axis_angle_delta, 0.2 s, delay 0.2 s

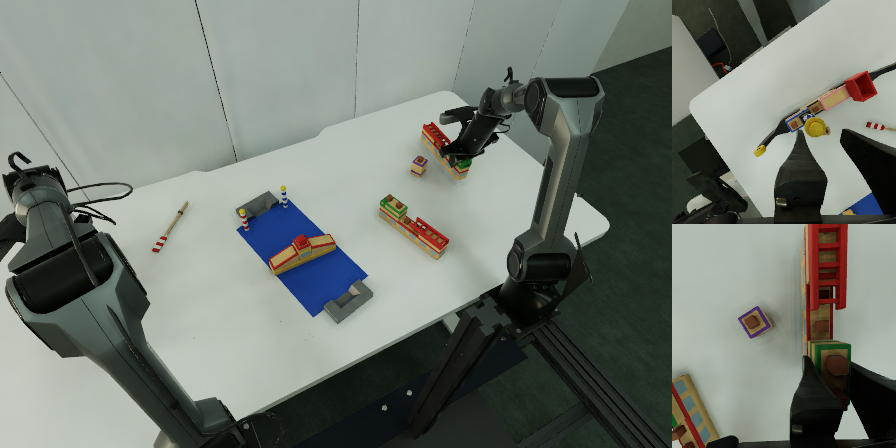R 386 -478 65, 27 -2 -96, -11 -99 -1, 31. L 386 439 179, 8 23 -97, 85 -52 -6, 48. Camera -179 207 804, 55 -30 -78, -48 -88 0

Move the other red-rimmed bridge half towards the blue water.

right position: 7.7 9.2 6.8; rotation: -0.14 -0.59 0.79 10.9; gripper: 0.0
left position: 0.0 0.0 0.0; gripper: 4.8
